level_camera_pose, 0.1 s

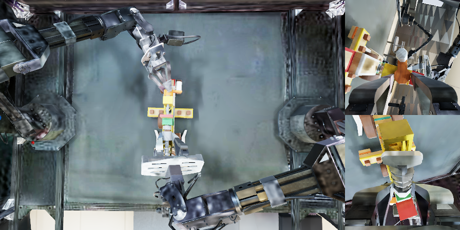R -24 520 -43, -20 75 63, -96 -27 2, 25. L -26 534 98, 47 14 -87, 25 -97 -2, 25. Camera 700, -2 100 4, 100 2 0
R494630239480575563404473502025 L494634275547514413525403498025

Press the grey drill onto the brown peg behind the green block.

R493629247481571567404472504000 L494635267540516410527404495000
